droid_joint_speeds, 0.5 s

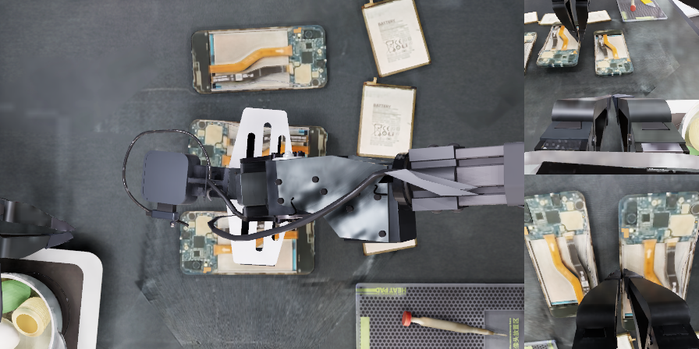R joints 3 25 6 -1 49 9, -22 8 37, 0 18 -98, 100 -7 -1, 1. L joints -30 -20 83 -36 -37 20, -68 204 82, -9 -86 -49, -99 11 -1, 0. Camera -26 -17 865, 2 2 -100, 0 -100 -2

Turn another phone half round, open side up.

[0.02, 0.05, -0.08, -0.10, 0.05, 0.50, 1.00, 0.00, 0.00, 0.00, 0.00, 0.00, 0.00, 1.00]
